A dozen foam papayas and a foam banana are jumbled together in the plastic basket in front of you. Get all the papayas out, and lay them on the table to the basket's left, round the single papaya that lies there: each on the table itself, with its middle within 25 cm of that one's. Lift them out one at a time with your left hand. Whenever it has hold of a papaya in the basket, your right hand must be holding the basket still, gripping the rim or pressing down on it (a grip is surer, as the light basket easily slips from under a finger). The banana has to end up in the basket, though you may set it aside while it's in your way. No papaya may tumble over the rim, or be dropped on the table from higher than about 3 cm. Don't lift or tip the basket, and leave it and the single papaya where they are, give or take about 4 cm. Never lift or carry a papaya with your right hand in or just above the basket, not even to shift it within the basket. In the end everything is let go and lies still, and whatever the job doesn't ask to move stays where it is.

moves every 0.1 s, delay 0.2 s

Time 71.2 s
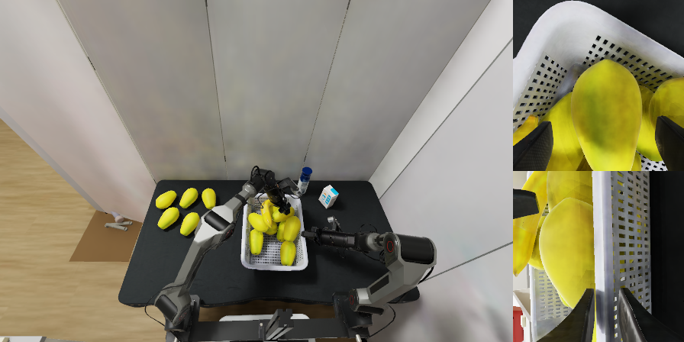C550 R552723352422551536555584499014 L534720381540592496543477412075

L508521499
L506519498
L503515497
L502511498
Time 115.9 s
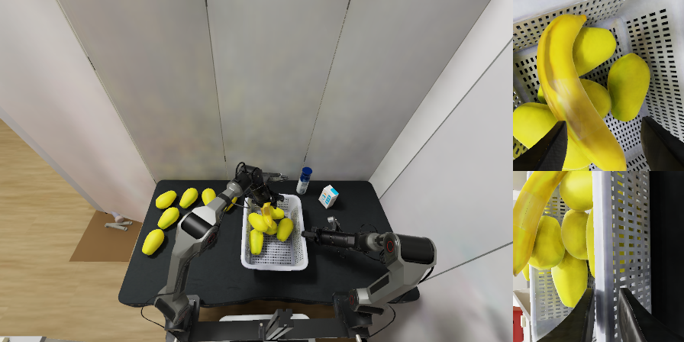C550 R552723352422551536555584499014 L515705377532595502593469480054

L491532511492481507500
L497540508493488507500
L500537504495494506500
L501530503497497505500
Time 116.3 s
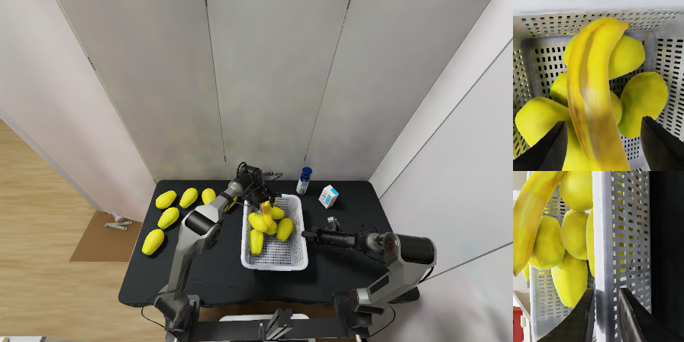C550 R552723352422551536555584499014 L513715379526597498597474501054

L502517503499498503500
L501508505
L499504505
L498503504
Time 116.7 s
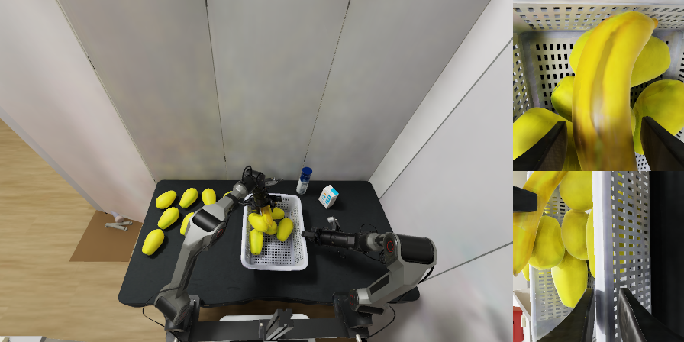C550 R552723352422551536555584499014 L514720379523597495597477502054

L498503504502499501464
L498503504502499501464
L499503503501499500478
L499502502500499500482
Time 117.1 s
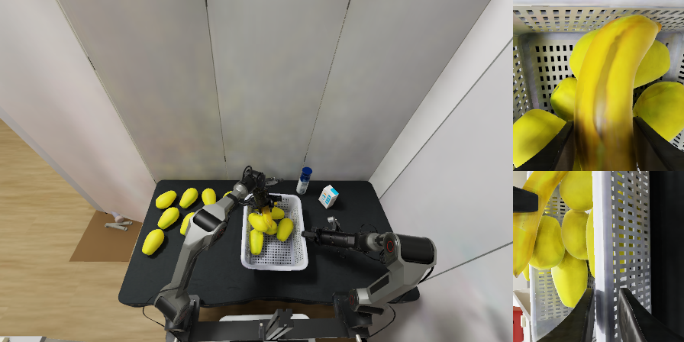C550 R552723352422551536555584499014 L514720379523597496597477502036

L499502501500500500483
L499502500500500500483
L497493501501500499490
L495485501502500498490
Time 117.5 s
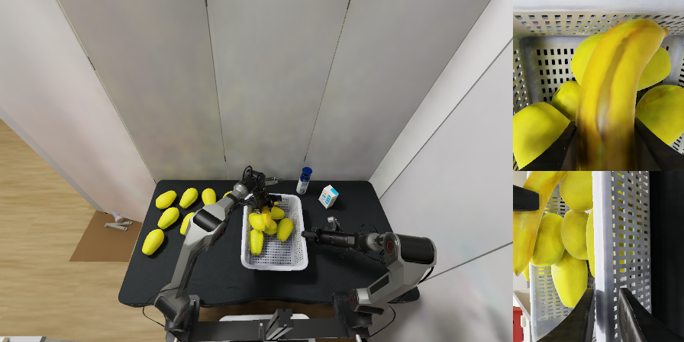C550 R552723352422551536555584499014 L514721380523597497597477503035

L492470501504500497490
L490456502506500495490
L489448503508500493490
L488446501509501493490
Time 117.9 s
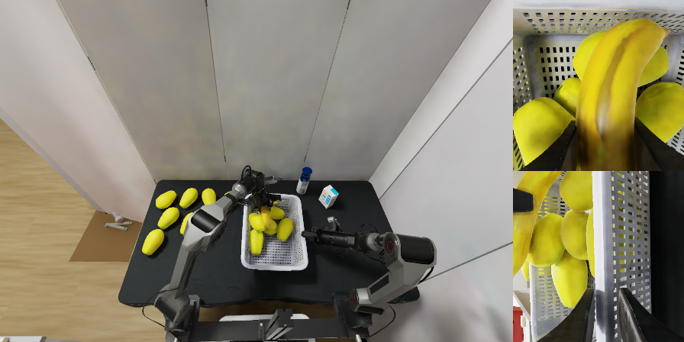C550 R552723352422551536555584499014 L512713380526597502597474502035

L491460499507501494490
L494472498506501495490
L499485498504501496490
L501491499502501497490
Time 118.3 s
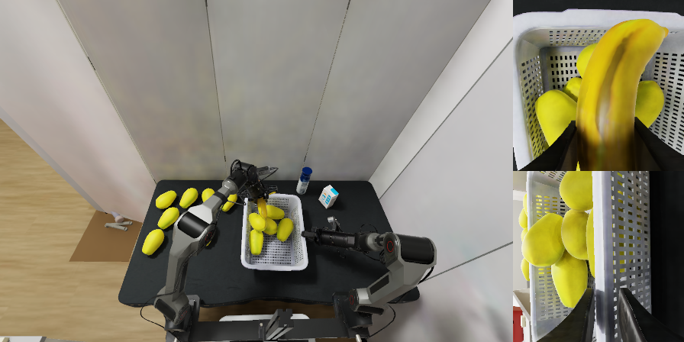C550 R552723352422551536555584499014 L508702381530595509595470500035

L501493499
L501493499
L501493499
L501492500
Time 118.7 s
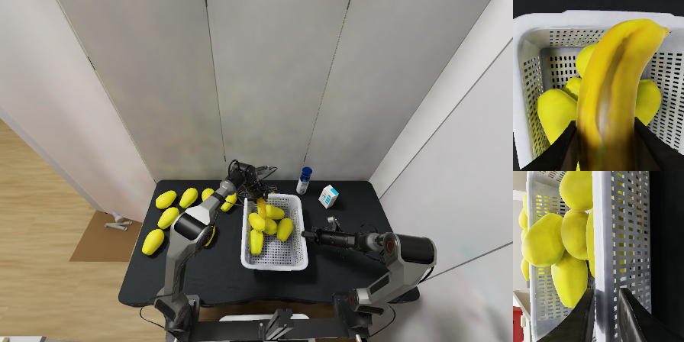C550 R552723352422551536555584499014 L508701381531595510595469500035

L501493500
L501496500
L501497500
hold
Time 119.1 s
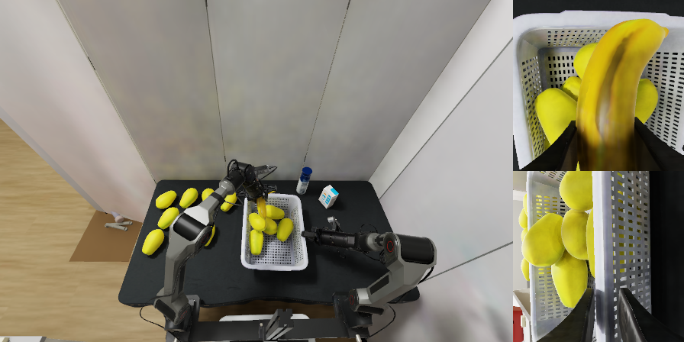C550 R552723352422551536555584499014 L509700381532594510595468499035

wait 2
L503503492501506501490
L505508484503513502490
L508513475504520504490
L510517469504523504490
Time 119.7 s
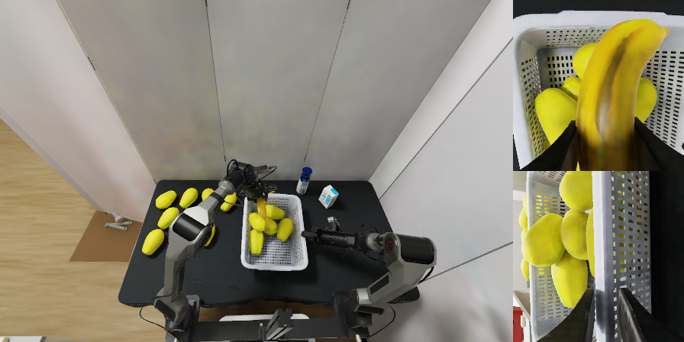C550 R552723352422551536555584499014 L509701378532594509595469491035

L511518467504525504490
L510518468505525504490
L510517469505525504490
L509517469505525504490
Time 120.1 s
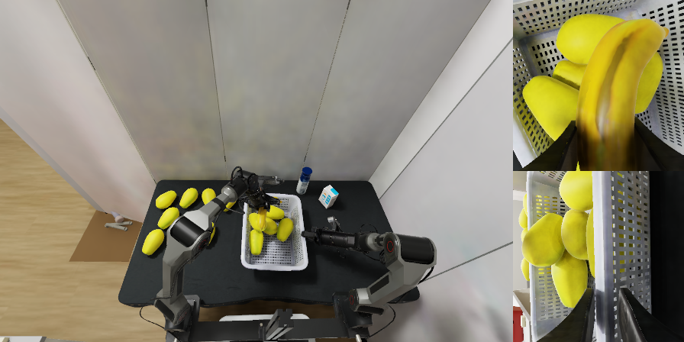C550 R552723352422551536555584499014 L513705368530595505590473465035

L509517469505525504490
L508517470505525503490
L507517470506526503490
L507517471506526503490
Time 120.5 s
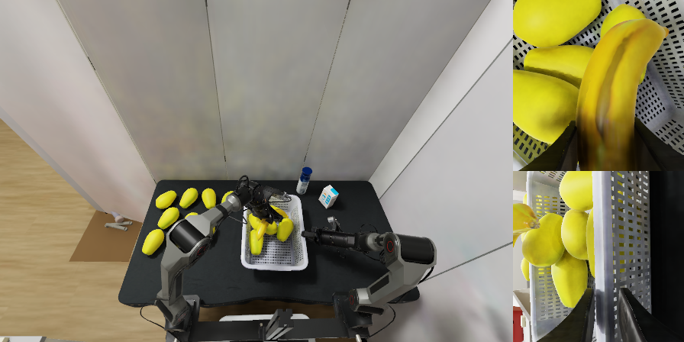C550 R552723352422551536555584499014 L516710358529596501577478440035

L508517471506526503490
L507517471506525503490
L507520471506525503490
L507522471506526503490
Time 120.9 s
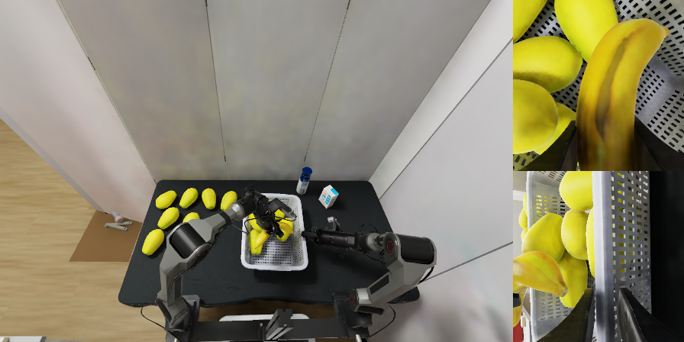C550 R552723352422551536555584499014 L519714349527596499560482422035

L508528473505525503490
L507531476504522502490
L504528483503515502490
L502529488502510502490
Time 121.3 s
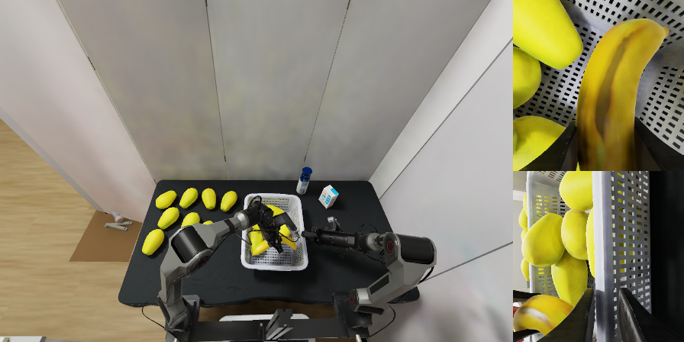C550 R552723352422551536555584499014 L522721340526597498534489407035

L502528491500506502490
L502527493500504502490
L501525493499504502490
L501521493499503502490
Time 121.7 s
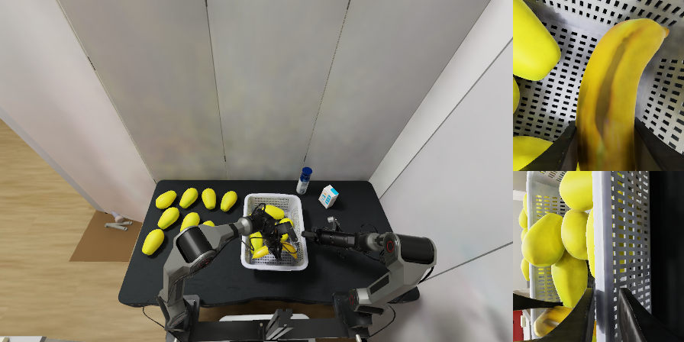C550 R552723352422551536555584499014 L523727338525597498527491404035

L500519493499502502490
L500517494
L499518495
L499518495
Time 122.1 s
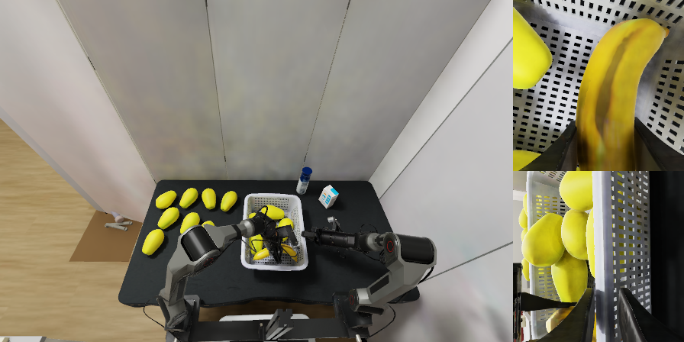C550 R552723352422551536555584499014 L524731338525597498526491404035

L498517495
L498514494
L498512495
L498510495
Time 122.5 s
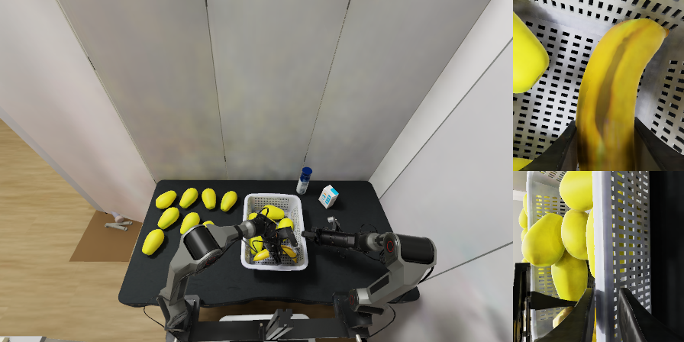C550 R552723352422551536555584499014 L524733338525597498525491404035

L498510495
L499510495
L498509494
L499508495
L500505496
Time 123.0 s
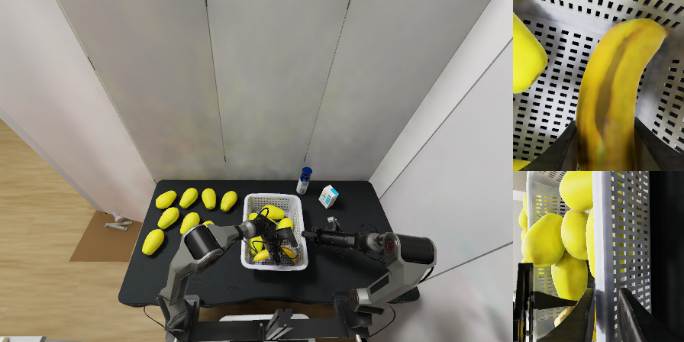C550 R552723352422551536555584499014 L524734337524597497525491404035

L500503497
L500503497
L500503497
L500502498
hold
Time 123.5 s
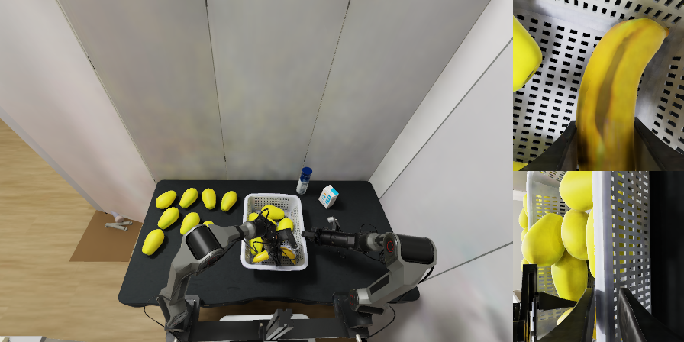C550 R552723352422551536555584499014 L524735337524597497525491404035

hold
hold
L501500499500500500516
L501500499500500500516
L498492500500500500511
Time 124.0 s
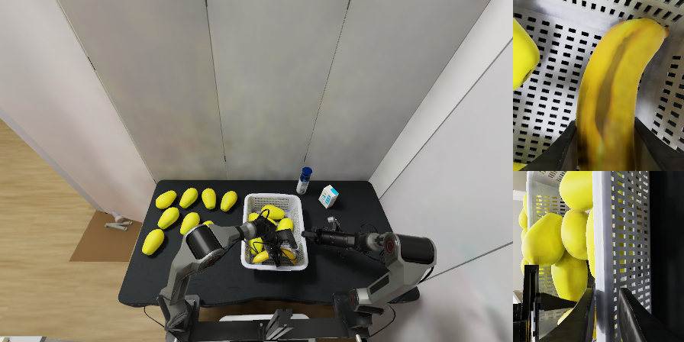C550 R552723352422551536555584499014 L524736336523597497525491404044

L494483503
L489465504
L485450505
L481442510498492501533
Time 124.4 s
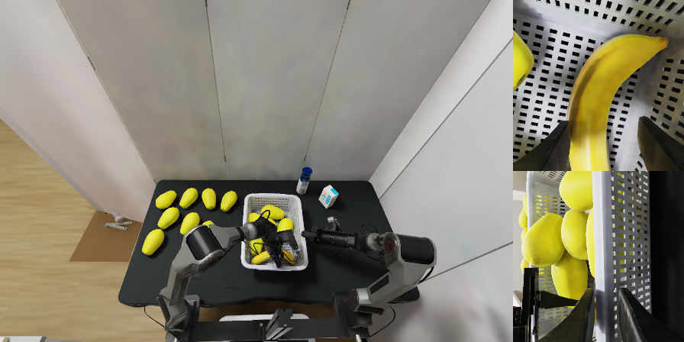C550 R552723352422551536555584499014 L524731335524597496524490404050

L479439515498486502533
L480450518497480502519
L481460519497477503500
L483470519496475503500
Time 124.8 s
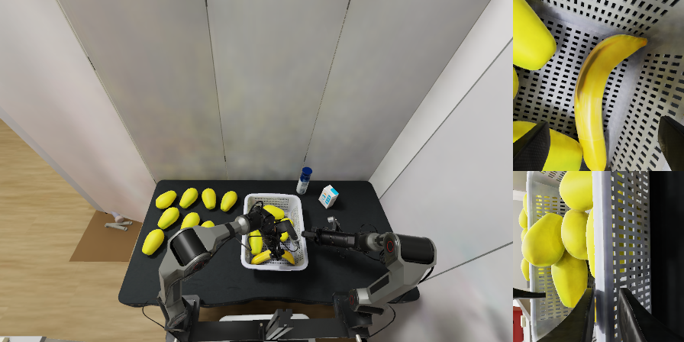C550 R552723352422551536555584499014 L520714339524597496539486409082

L485475519496475503500
L486479518497476502500
L487481517498478502500
L487483516498479502500
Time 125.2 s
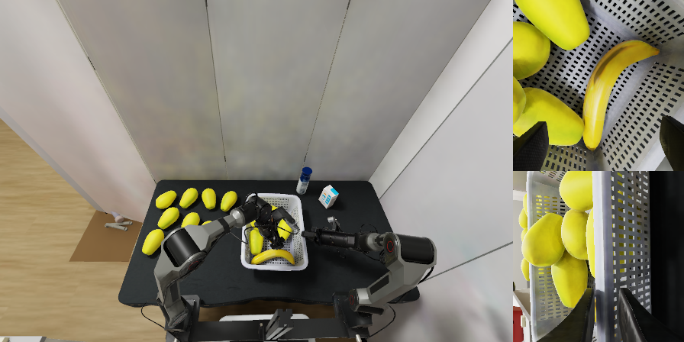C550 R552723352422551536555584499014 L517709342523597497559483421082

L488484517498479502500
L487485518498477502500
L487486519497476502500
L487488519497475502500
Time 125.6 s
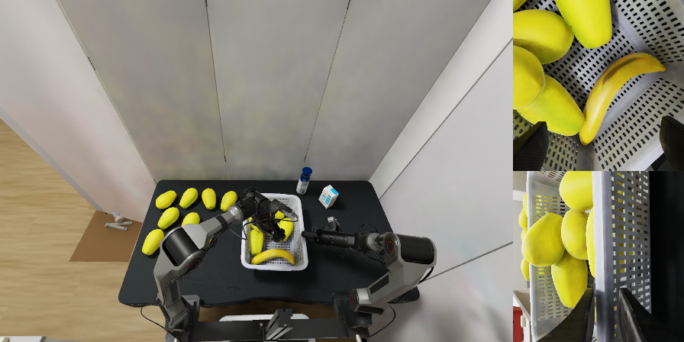C550 R552723352422551536555584499014 L516705347524597499578481440082

L487489519497474502500
L486492519497474503500
L486494519496474503500
L486495519496474502500
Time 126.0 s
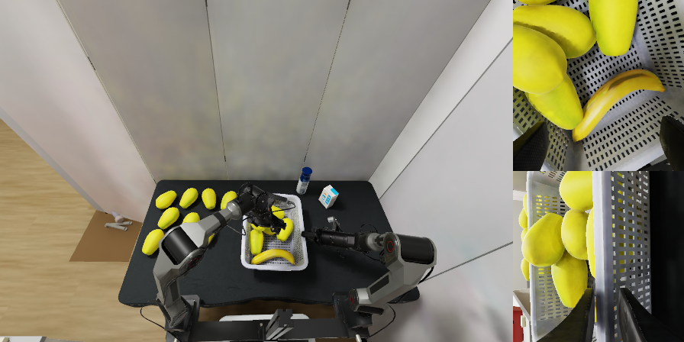C550 R552723352422551536555584499014 L514702351523597501591479465082

L486496519496474502500
L486497519497474502500
L486498520497474502500
L486499520497474503500
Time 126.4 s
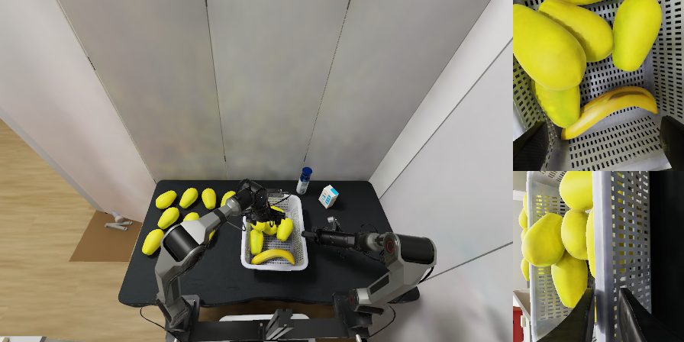C550 R552723352422551536555584499014 L512702356523597503597478493082

L486499520497474502500
L486500519497474502500
L486500518497475502500
L487499514498482502500
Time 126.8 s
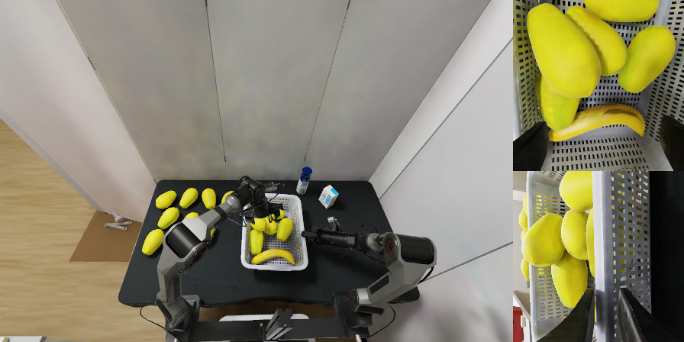C550 R552723352422551536555584499014 L511703360522598504596478518082

L488499513498484502500
L488499513499486502500
L488499513499485502500
L488499512499487502500
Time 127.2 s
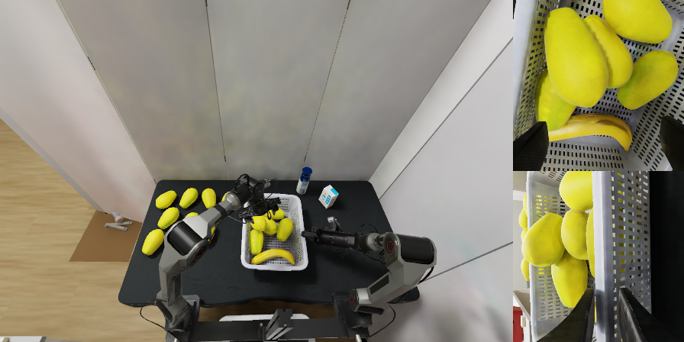C550 R552723352422551536555584499014 L510704363521598505590479538082

L488499512499487502500
L488499512499487502500
L489498510500490502500
L490497508500494502500
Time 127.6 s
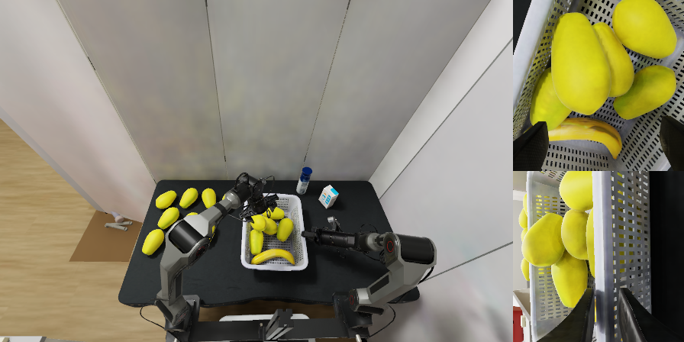C550 R552723352422551536555584499014 L508705365520598506584480550082

L491497507501497502500
L491497507501498502500
L491497506501499503500
L491497506501499503500
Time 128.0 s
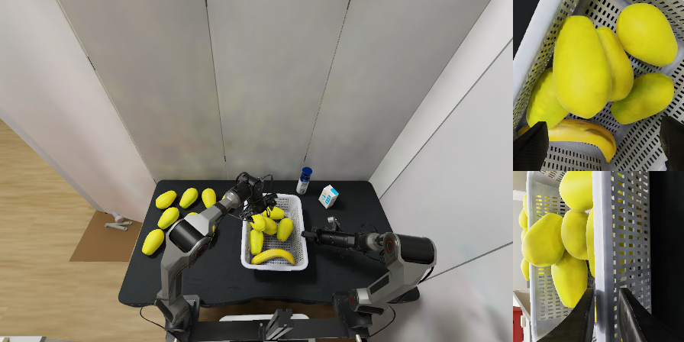C550 R552723352422551536555584499014 L508705365520598506583480552082

L492497504
L494498502
L497499501
hold
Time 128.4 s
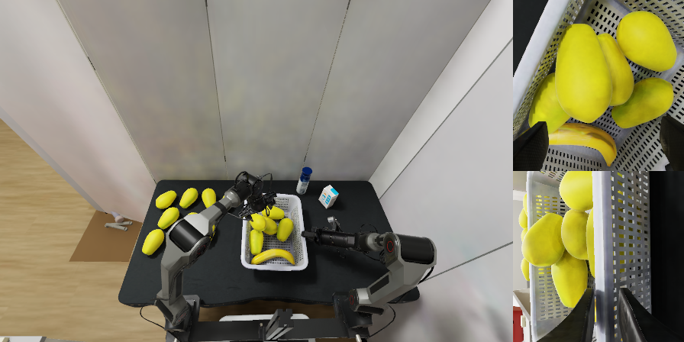C550 R552723352422551536555584499014 L506704367518598507583481553082

hold
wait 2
L500511499498499503500
L499522498496498506500
L500534497494498508500
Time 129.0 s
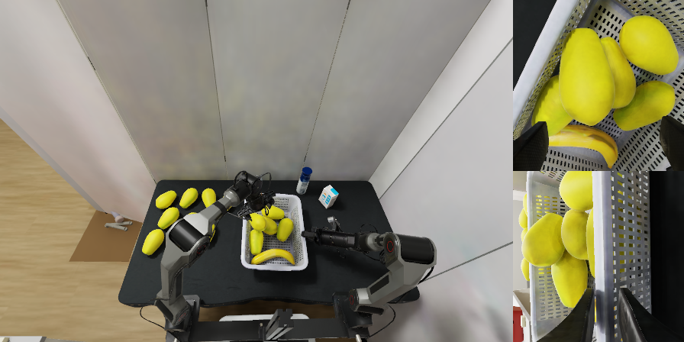C550 R552723352422551536555584499014 L506704367517598507583481553082

L501542496494498509500
L502542497494499508500
L502538497496499506500
L502535498497500504500
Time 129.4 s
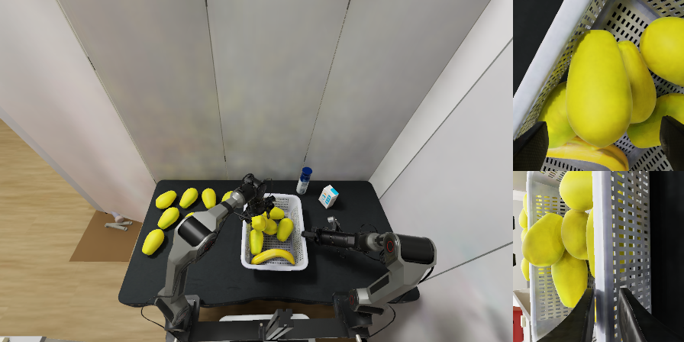C550 R552723352422551536555584499014 L505718366506600499583495556082

L503525499
L503519499
L503511499
L502507499
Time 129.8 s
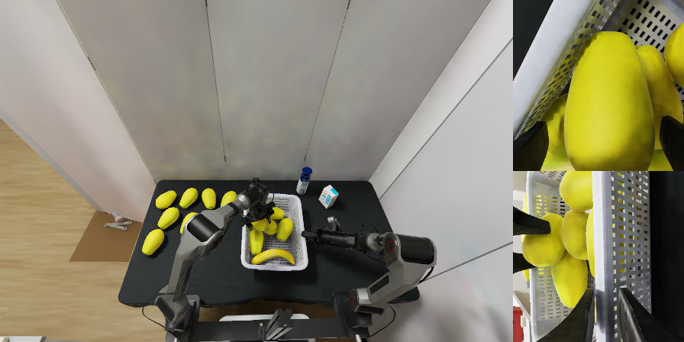C550 R552723352422551536555584499014 L505725366504600497582499557082

L502505499499500500463
L502505499499500500463
L501504499500500500477
L502503499500500500482
